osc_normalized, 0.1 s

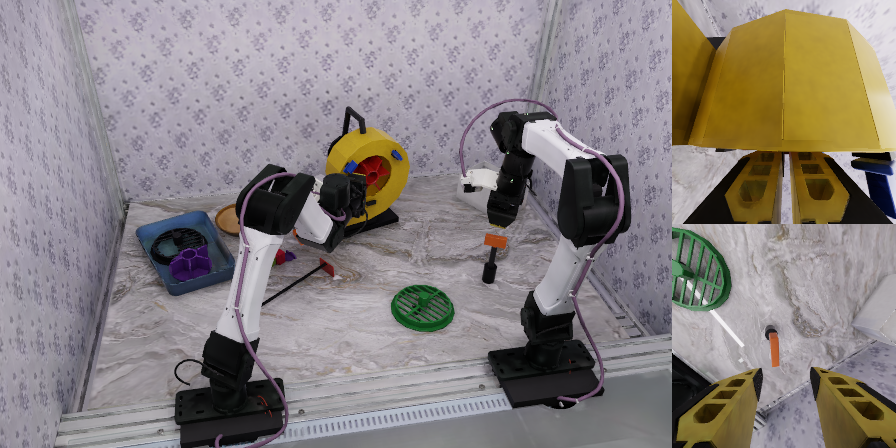R 274 -301 184, 22 0 -98, 86 -47 19, 46. L 481 -34 173, 87 -50 -2, 2 -1 100, 4. Camera -735 226 941, 80 -13 -58, -16 -99 0

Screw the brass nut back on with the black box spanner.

[-0.001, -0.001, -0.003, 0.000, 0.000, 0.000, 0.00, 0.000, 0.000, 0.000, 0.000, 0.000, 0.000, 1.00]
